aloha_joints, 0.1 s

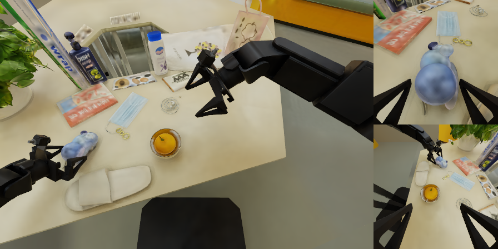R joints -56 30 65 -87 -66 57 42, 489 4 223, -22 79 -57, 96 27 0, 98. L joints -31 -49 9 93 41 -23 -18, 396 426 39, 69 -27 -67, -36 -93 0, 99. Torso joints 52. Base. Camera 219 23 549, 50 0 -86, 0 -100 0
[-0.548, -0.863, 0.163, 1.628, 0.724, -0.405, -0.312, 0.99, -0.970, 0.523, 1.131, -1.510, -1.151, 0.986, 0.729, 0.98, 0.052, 0.000, 0.000, 0.000]

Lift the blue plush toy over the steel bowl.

[-0.548, -0.863, 0.163, 1.628, 0.724, -0.405, -0.312, 0.93, -0.970, 0.523, 1.131, -1.510, -1.151, 0.986, 0.729, 1.00, 0.052, 0.000, 0.000, 0.000]
